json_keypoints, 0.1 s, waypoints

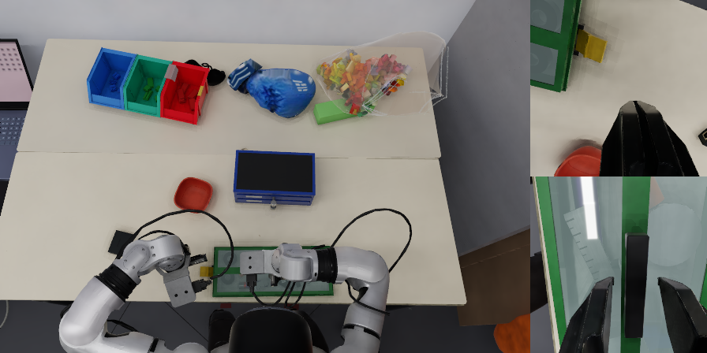R 216 -10 50, 2 17 -98, 100 5 3, 28. L 205 193 117, 1 -1 -100, -33 94 -1, 0. Camera 63 20 1018, 37 0 -93, 3 -100 2
{"right": {"points": [213.9, -30.9, 168.3, 192.3, -11.2, 49.4, 240.5, -8.7, 50.9]}, "left": {"points": [203.8, 193.9, 237.5, 201.6, 202.0, 117.4, 208.2, 183.1, 117.6]}}

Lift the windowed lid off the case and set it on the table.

{"right": {"points": [214.0, -31.5, 167.4, 205.2, -10.8, 49.1, 225.2, -9.8, 49.4]}, "left": {"points": [204.2, 194.2, 237.6, 201.6, 203.1, 117.5, 207.7, 184.0, 117.7]}}
